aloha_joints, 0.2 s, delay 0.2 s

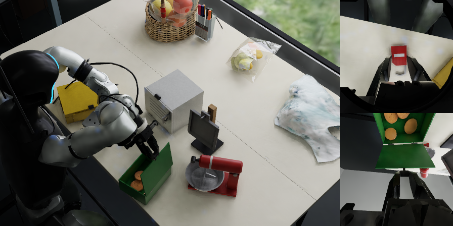R joints -141 -60 129 -45 18 69 74, 227 -218 175, 15 -55 -82, 96 27 0, 18. L joints -91 38 -99 10 -12 -26 -66, 209 32 14, -33 -7 -94, -21 98 0, 33. Camera -203 -794 1200, 42 49 -76, 77 -64 0
[-1.582, 0.670, -1.723, 0.166, -0.206, -0.447, -1.149, 0.41, -2.465, -1.052, 2.249, -0.786, 0.315, 1.202, 1.290, 0.22]

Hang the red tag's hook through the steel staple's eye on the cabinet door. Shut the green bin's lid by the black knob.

[-1.577, 0.669, -1.728, 0.166, -0.206, -0.442, -1.150, 0.27, -2.209, -1.176, 1.837, -0.773, 0.541, 1.161, 1.213, 0.04]
